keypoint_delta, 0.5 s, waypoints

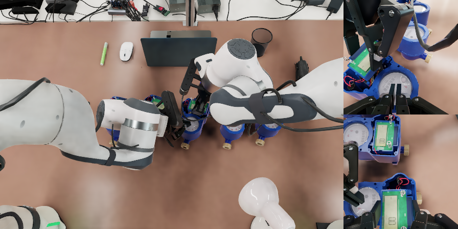R 52 816 424, -27 96 8, 32 1 95, 52. L 14 839 356, 69 70 18, 25 0 -97, 4. Camera 957, -5 90 43, 100 5 0

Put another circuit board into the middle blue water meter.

R503502512509499541485498465 L498511499495504502498504493
